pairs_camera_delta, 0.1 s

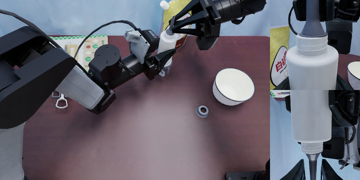R 100 -158 497, -95 26 17, 15 86 -49, 22. L 86 -119 559, 84 -50 20, 54 73 -41, 44. Camera 584, 3 -49 -87

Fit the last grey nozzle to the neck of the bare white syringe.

R: position x=+12 y=+1 z=+1 rotation rx=+0.0 ry=+0.7 rz=-0.7 grip=+13 | L: grip=-12
